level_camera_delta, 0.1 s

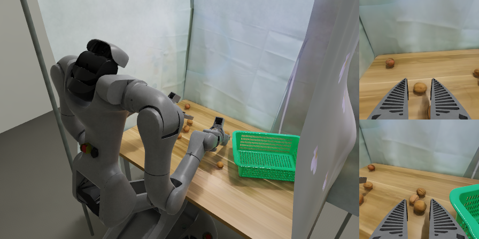R 218 887 1151, 29 54 79, 94 0 -34, 58. L 44 884 1332, 59 58 57, 70 0 -72, 58. Camera 951, 0 56 83, 100 0 0

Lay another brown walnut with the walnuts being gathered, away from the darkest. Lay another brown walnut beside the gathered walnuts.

R504499499500501500502 L499500500500500501502
